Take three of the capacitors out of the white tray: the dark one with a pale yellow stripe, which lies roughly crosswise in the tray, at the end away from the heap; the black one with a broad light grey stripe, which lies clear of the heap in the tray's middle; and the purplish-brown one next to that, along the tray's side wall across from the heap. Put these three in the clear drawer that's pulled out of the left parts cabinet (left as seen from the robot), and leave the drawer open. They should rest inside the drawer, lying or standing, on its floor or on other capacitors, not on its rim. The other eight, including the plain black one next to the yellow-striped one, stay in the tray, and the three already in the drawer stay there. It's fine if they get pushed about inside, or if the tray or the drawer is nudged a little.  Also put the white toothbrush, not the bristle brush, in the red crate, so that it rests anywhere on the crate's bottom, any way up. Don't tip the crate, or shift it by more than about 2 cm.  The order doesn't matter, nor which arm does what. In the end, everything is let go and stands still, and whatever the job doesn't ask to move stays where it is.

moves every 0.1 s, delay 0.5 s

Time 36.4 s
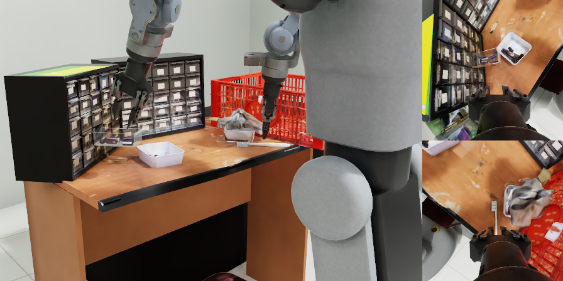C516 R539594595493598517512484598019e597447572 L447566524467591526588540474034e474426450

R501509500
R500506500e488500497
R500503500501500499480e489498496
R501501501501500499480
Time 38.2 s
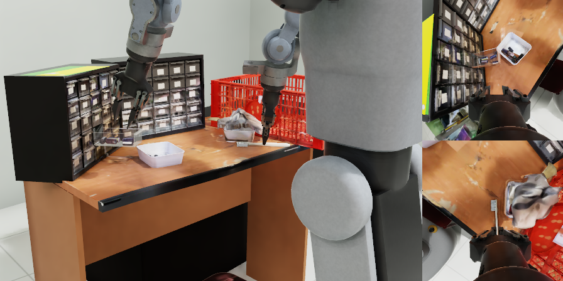C516 R540598596495598517512484598005e589446570 L447566524467591526588540474034e474426450

R501443504501509505495
R501444504502508505495
R507448512502509505495e522469470
R514452520501509505495e519472469
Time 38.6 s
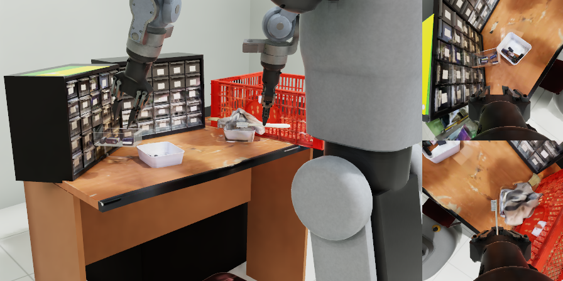C516 R539581596494598518515484598005e596435565 L447566524467591526588540474034e474426450

R519468528501506503495
R520483531500503501495
R522492530e503499498
R513494521e493495494
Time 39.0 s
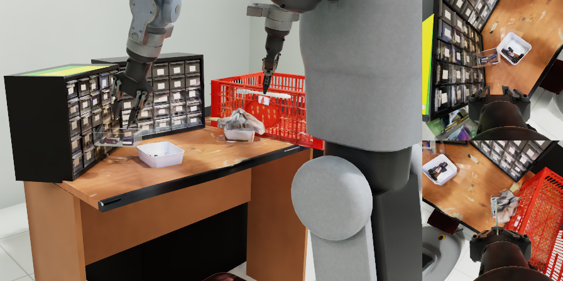C516 R540558598489597520528484595005e606422555 L447566524467591526588540474034e474426450

R514496522500501500495
R518499525
R523501533499502500495
R514502520
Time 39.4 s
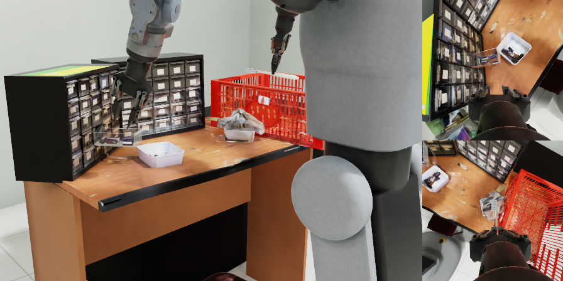C516 R547547608487597520535486593005e612416548 L447566524467591526588540474034e474426450

R514502521
R518504525499501499495
R524506532
R515504521
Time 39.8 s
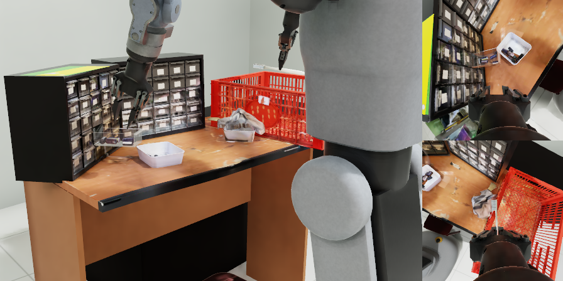C516 R554546617487597519536487592005e613416549 L447566524467591526588540474034e474426450

R511514515499502500495
R511525515497502500495
R515532518496502499495
R510533512497501499495e501526522
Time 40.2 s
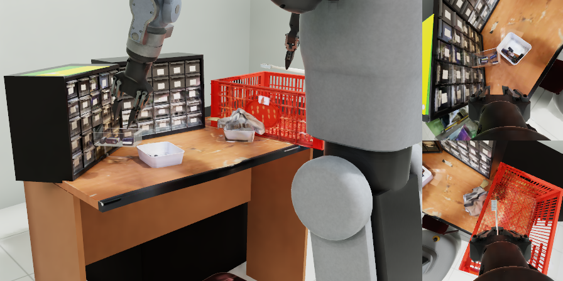C516 R559546625487598518537488592005e614419552 L447566524467591526588540474034e474426450

R504536506497501499495e501527521
R501538500496501499495
R501524501
R501524501498501499495
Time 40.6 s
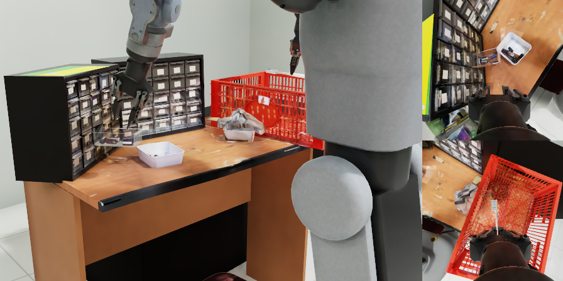C516 R565553634488598516539490592005e614425558 L447566524467591526588540474034e474426450

R499531501498501500495
R502540499497501499495
R502525499
R501522500498501499495
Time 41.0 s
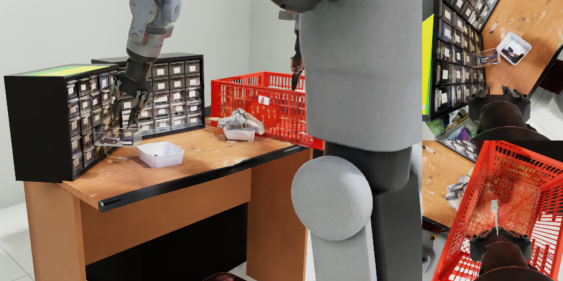C516 R567567636489599511540494592005e612435566 L447566524467591526588540474034e474426450

R499525501498501500495
R501528499497501499495
R500521500
R500516501
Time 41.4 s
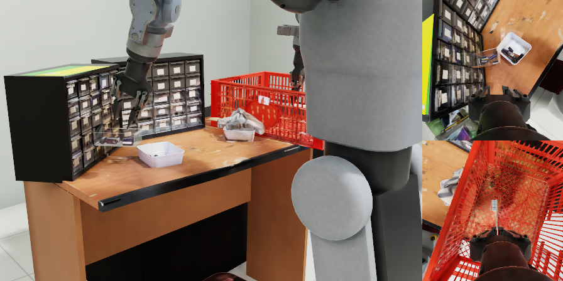C516 R567579636490599508541497591005e609443570 L447566524467591526588540474034e474426450

R500514500499500500495
R500512500
R499509500499500499495
R499508499
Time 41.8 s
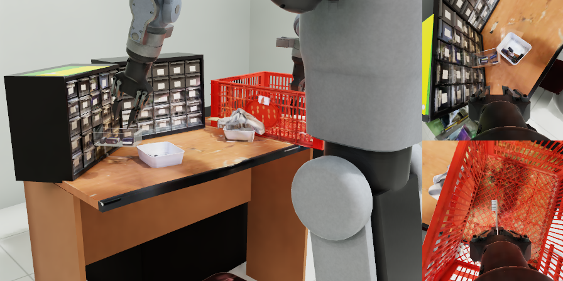C516 R568588636491599505542499591005e606449573 L447566524467591526588540474034e474426450

R499508500
R500509500499501500495
R499508499
R500505499
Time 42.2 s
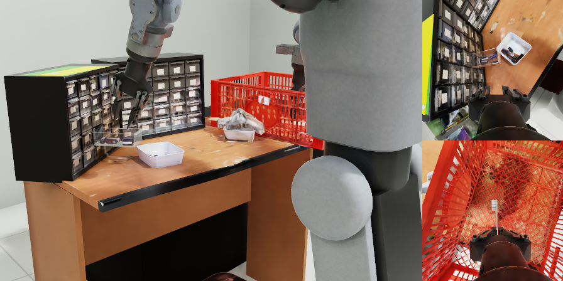C516 R568593636491600504543500591005e604453575 L447566524467591526588540474034e474426450

R500502499
hold
hold
R499501500500499500523
